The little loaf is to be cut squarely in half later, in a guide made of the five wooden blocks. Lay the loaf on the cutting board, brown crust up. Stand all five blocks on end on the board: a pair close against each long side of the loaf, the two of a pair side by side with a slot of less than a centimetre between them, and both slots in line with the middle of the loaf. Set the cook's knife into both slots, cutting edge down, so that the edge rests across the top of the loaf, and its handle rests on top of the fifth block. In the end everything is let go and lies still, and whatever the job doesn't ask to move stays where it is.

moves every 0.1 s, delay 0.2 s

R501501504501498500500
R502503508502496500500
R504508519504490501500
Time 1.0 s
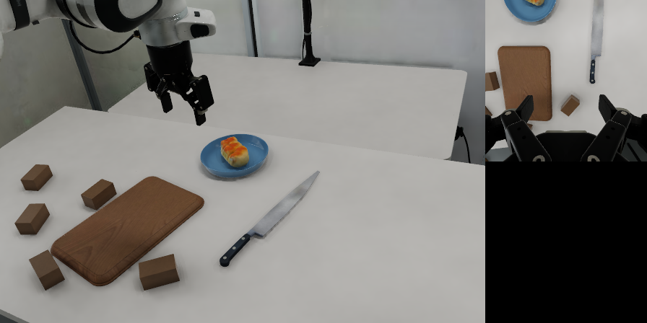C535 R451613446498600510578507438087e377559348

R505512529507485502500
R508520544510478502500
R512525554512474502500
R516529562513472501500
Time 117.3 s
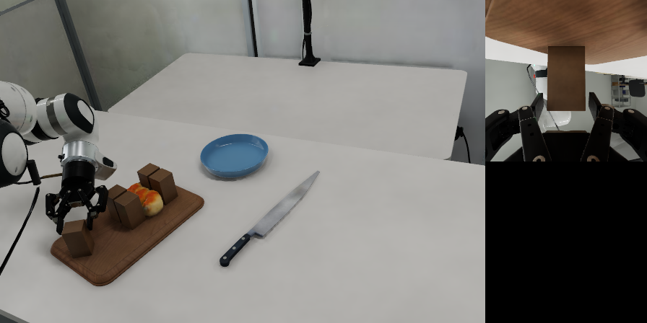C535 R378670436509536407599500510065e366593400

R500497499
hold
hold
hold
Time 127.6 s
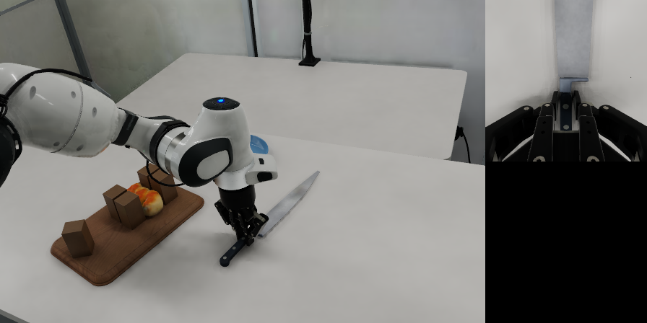C535 R472690438501600500578500437016e392570367

R500500499499500500483
R500500499499500500483
hold
hold
hold
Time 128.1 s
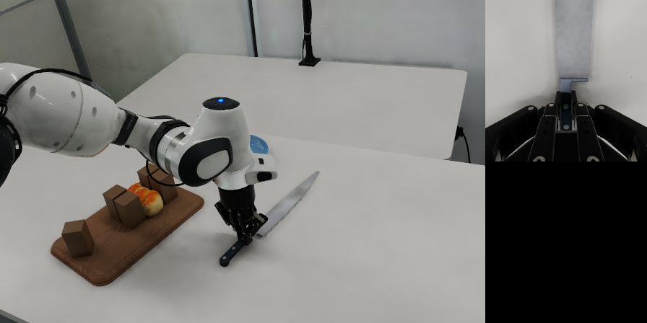C535 R472690438500600500578500437016e392570367

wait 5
R501493500
R500486500
R496472501501501502490
R492459502503501503490
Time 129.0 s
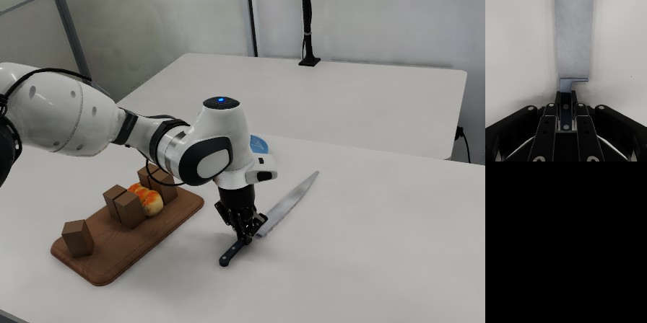C535 R472689438500600499578500437016e391570366

R479450504510502509490
R467446505516502515490
R454451507520501521490
R449457506523501523490
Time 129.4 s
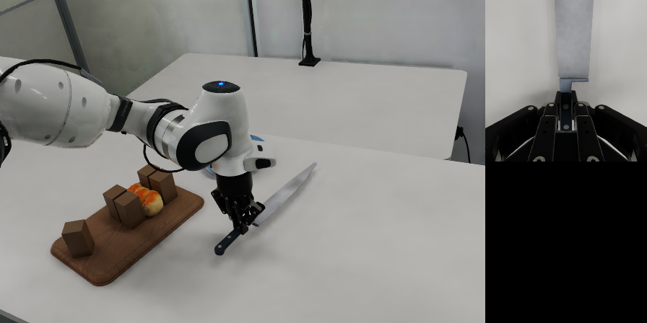C535 R468678439493600504577508436016e389567363

R444464506523501523490
R440469506524501523490
R437472506523501522490
R436472506523502522490
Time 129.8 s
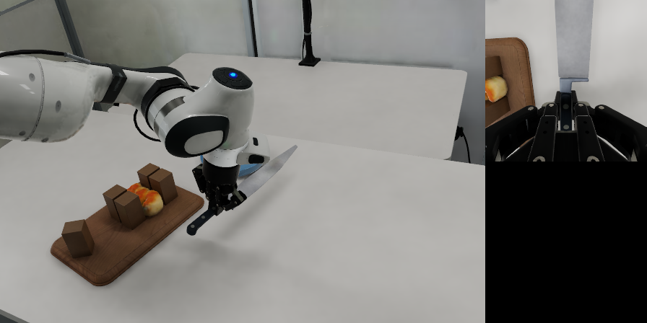C535 R454666442470592524570539440016e386563355

R436473506523502522490
R436472506523503522490
R437473505523503522490
R437473505523503522490
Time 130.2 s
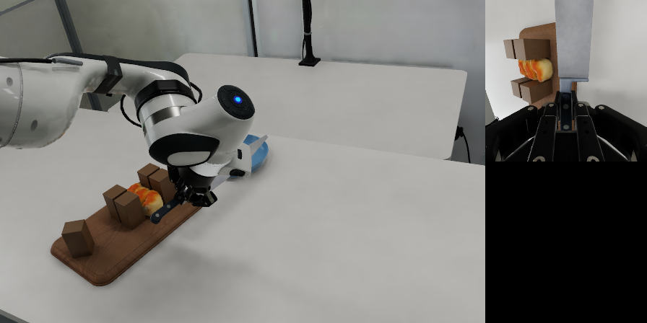C535 R435658445449575541557566451016e383561349

R438474504523504522490
R439475504523505522490
R440477504522505522490
R442478504522505523490
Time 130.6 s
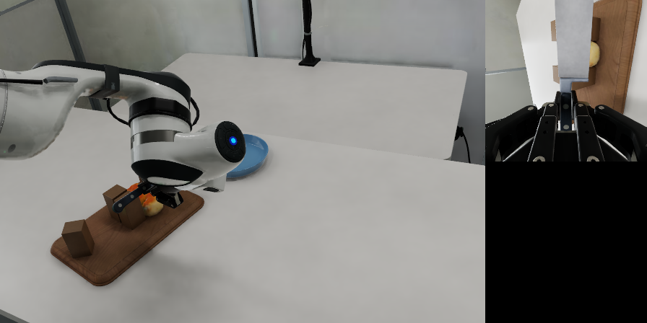C535 R413649449431547555536588469016e379559345

R444482504522505523490
R446487505522506524490
R457500504519506520490
R467512504515506516490
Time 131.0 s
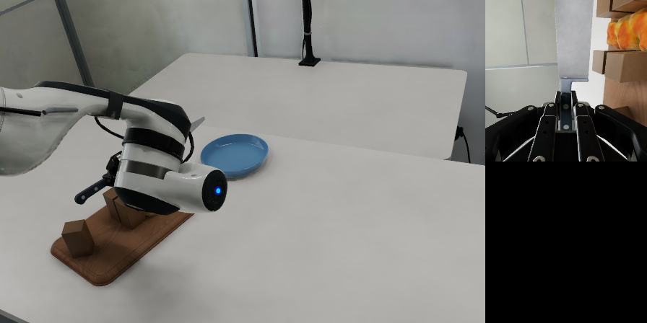C535 R397644450423520561515598487016e378559345

R482526504509506510490
R491535505505505506490
R499535505503505503490
R502532505502505502490
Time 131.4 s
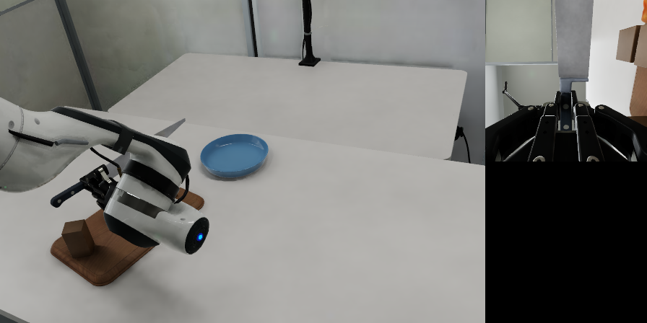C535 R387648450423502563501600498016e381560348

R504524505501505501490
R504518505501505501490
R505511505501504500490
R505506505501504500490
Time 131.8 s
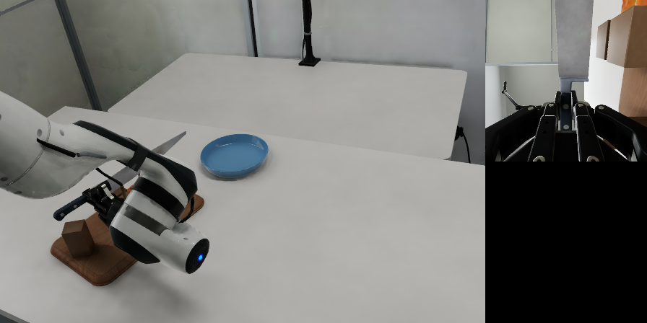C535 R386656450423501564500600499016e385562353

R505504506501504500490
R505503506501504500490
R505503506501504500490
R505503506501504500490
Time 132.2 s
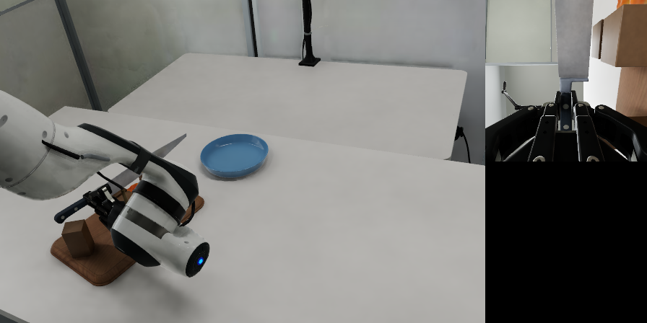C535 R386656450423501564500600499016e385563354

R504504504500503500490
R503505503
R502504501
R501503501
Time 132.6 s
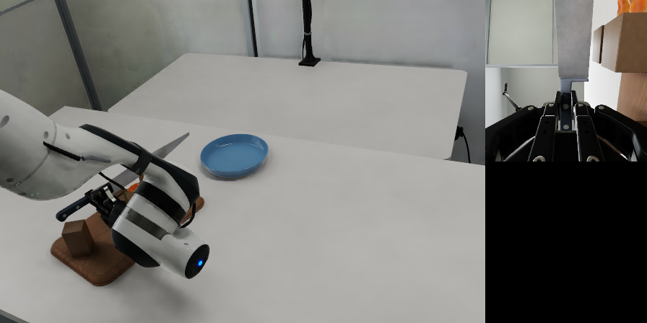C535 R387656451425499566499600500016e386563354

R501502500
hold
hold
hold
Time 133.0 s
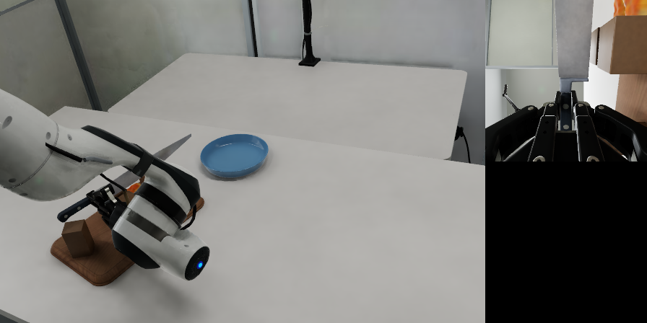C535 R388657451425500566499600500016e386563355

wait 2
R499500500
R498502501
R498502501
R498503501
R499502501
R499502500
hold
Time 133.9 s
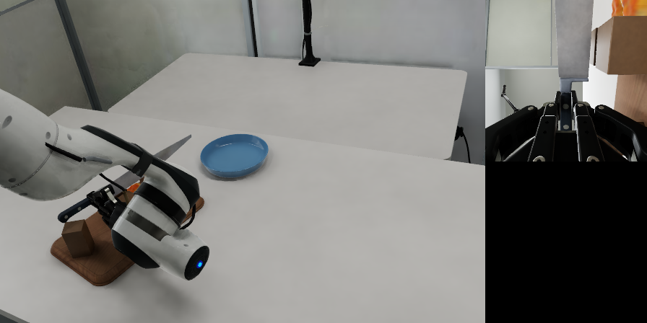C535 R387658451425500566500600499016e386563355

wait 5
R500501500
R500502500
R500502500
R500503500
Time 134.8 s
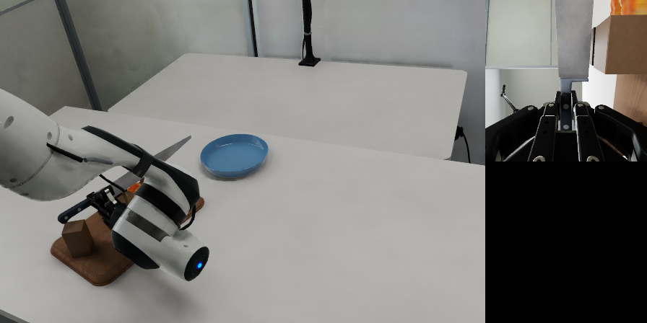C535 R387658451425500566500600499016e386563355

R500503500
R500504500
R501504501
R501504501499500501490
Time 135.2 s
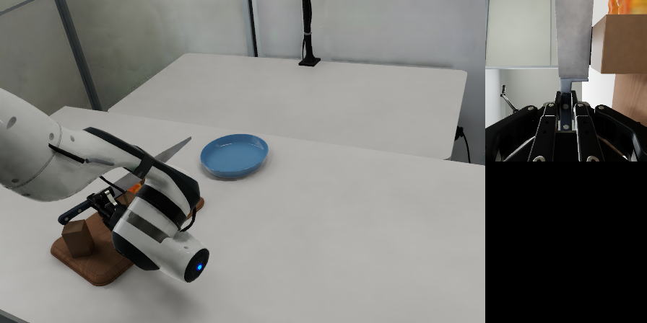C535 R387659451425500566500600499016e387564356

R501504501
R501505501498500502490
R502505502498500502490
R502506502497500502490
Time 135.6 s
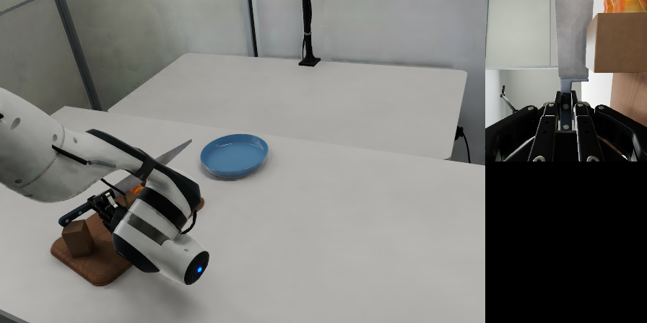C535 R387661451425500566499600499016e387564357

R502506502497500503490
R503506503496500503490
R503506503496500503490
R504505503496500503490
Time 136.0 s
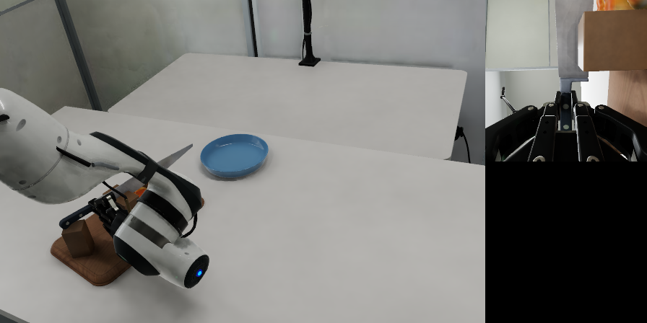C535 R387663451426500567498600497016e388565358

R504503504496499503490
R504504504496499503490
R504503504496499503490
R504503503497499502490
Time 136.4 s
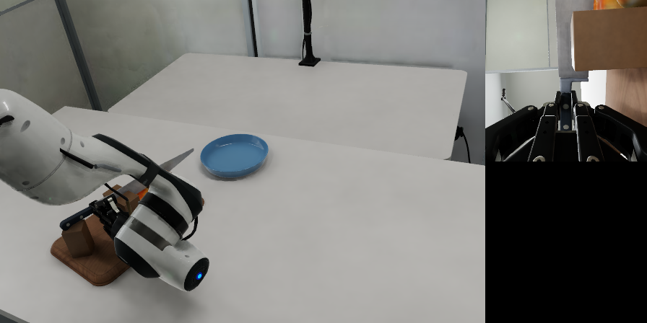C535 R387664451426500567496600495016e389565358

R503502503498499502490
R503502503
R503502503
R504502503
R503502502
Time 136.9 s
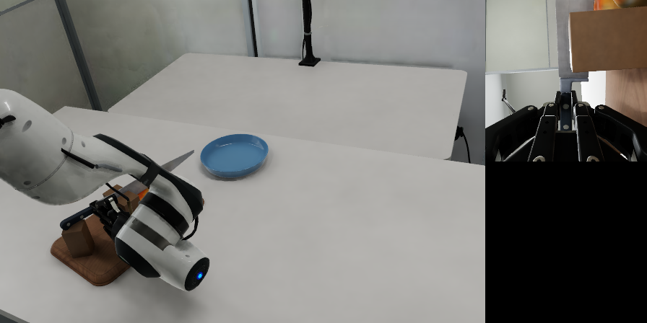C535 R387664452426500567496600495016e389565359

R503501501
hold
hold
R500500498
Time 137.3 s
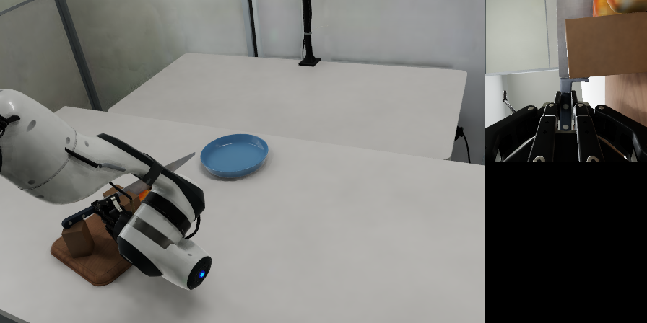C535 R388665453425500567494600493016e390566360

R500500497
R500500497
R500499497
R500499497
R500500498
R499500498
R498499498
R498499498
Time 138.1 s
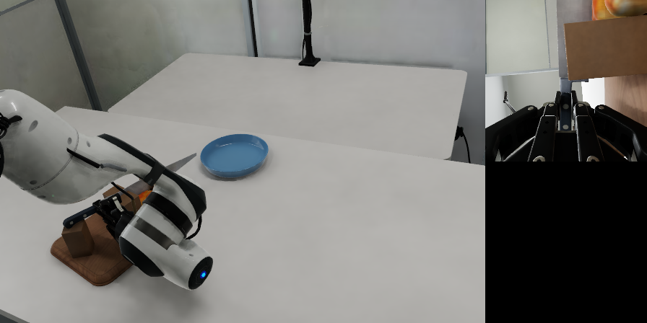C535 R388665453426500567494600493016e390566360

R498500498500499500529
R498500498500500500529
R498500499500500500530
R499499500500500500520
R499499500500500500507
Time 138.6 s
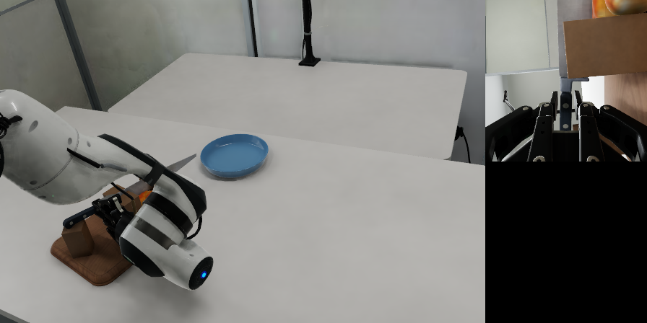C535 R388665452425500566494600493038e390566360

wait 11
R506499495
R511498490
R520495482499500499500
R527491475
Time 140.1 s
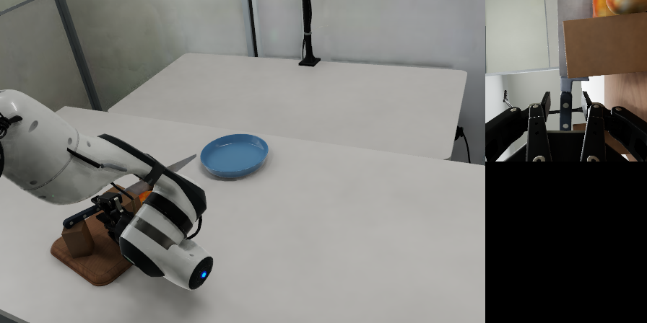C535 R389665452425500566494600493046e390566359

R526481477496500495500
R523471481493500493500
R511456491488500488500
R501447499484500483500
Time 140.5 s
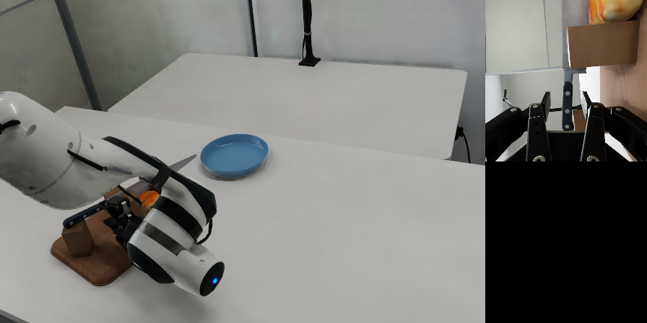C535 R396662445425503566497600491046e388564354

R492441505482501479500
R485438508481501478500
R482444508482502479500
R483452507483502480500
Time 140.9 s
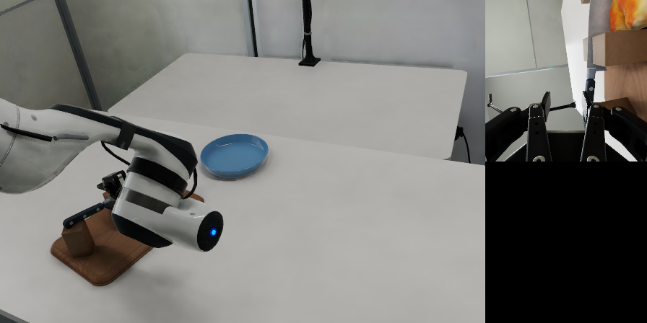C535 R397646446427526563514596476046e375558340

R488464506485502483500
R492472507486502485500
R496480508488502488500
R498486508490502491500
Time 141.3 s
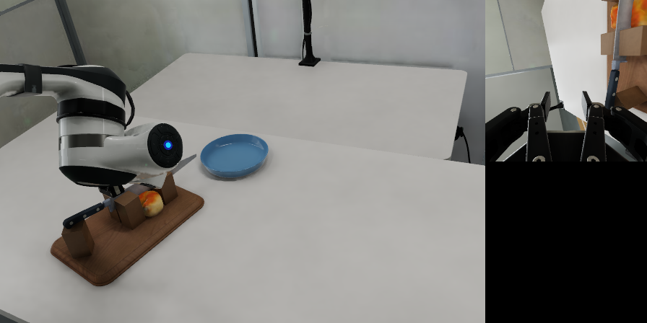C535 R392633447434549557532587462046e361556327

R500492508494502494500
R501496507496501497500
R501499506
R501500506
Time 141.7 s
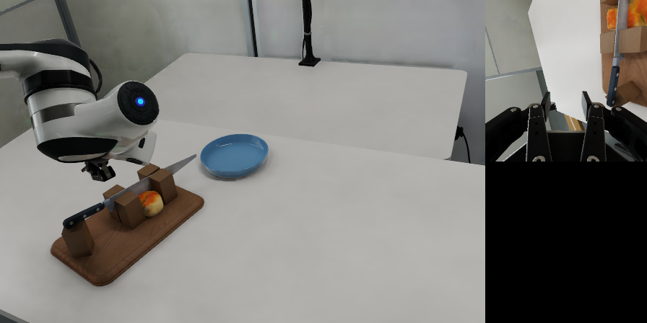C535 R391629447439558554538581455046e357557324

R501500506
R501500506
R501500506
R501500505
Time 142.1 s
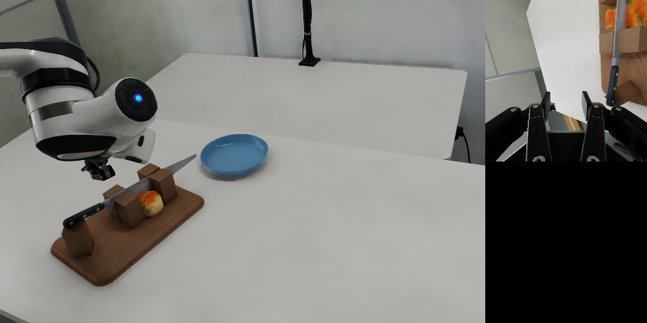C535 R391629448440559554538581455046e357557324

R502501504
R502501502
R502501501
hold
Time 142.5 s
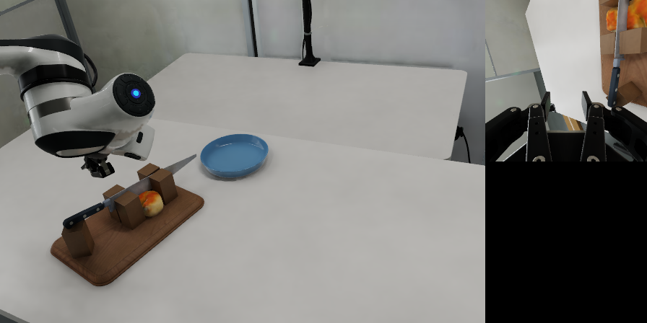C535 R391629449440559553538580454046e357557324

hold
hold
hold
hold
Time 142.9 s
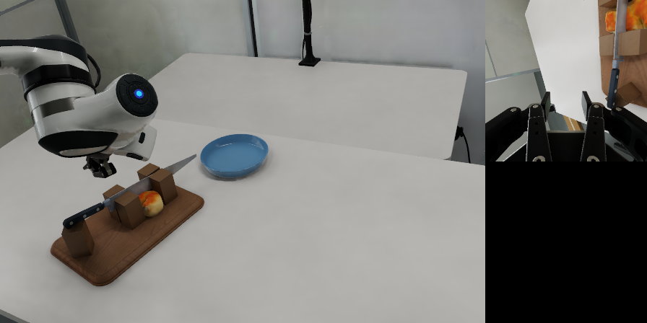C535 R392629449440559553538580454046e358557325

hold
hold
hold
hold
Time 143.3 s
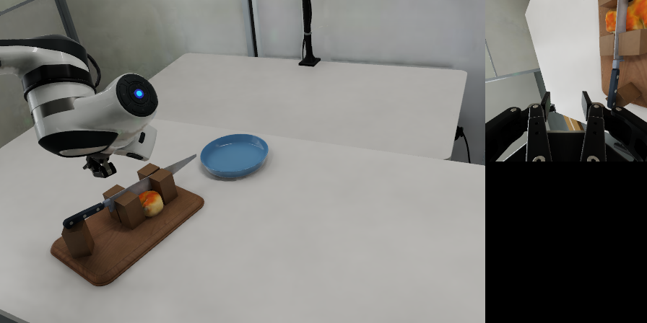C535 R392629449440559553538580454046e358557325

hold
hold
hold
hold
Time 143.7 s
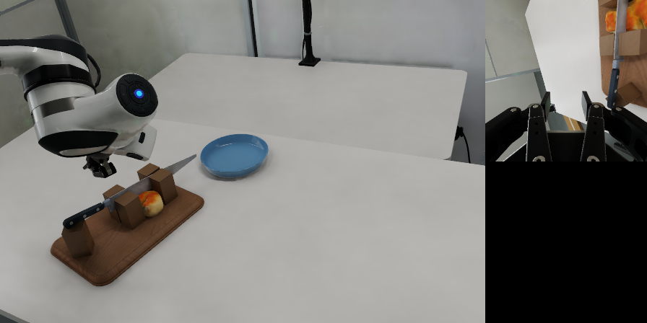C535 R392629449440559553538580454046e358557325

hold
hold
hold
hold
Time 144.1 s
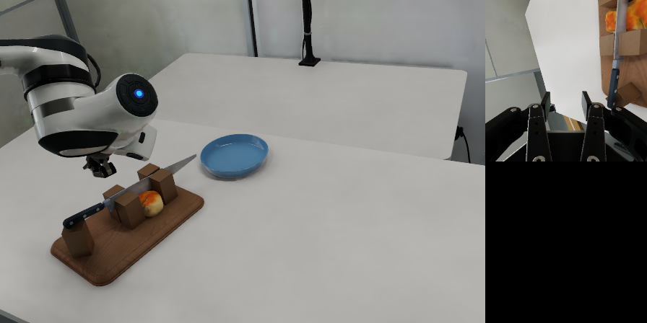C535 R392629449440559553538580454046e358557325

done
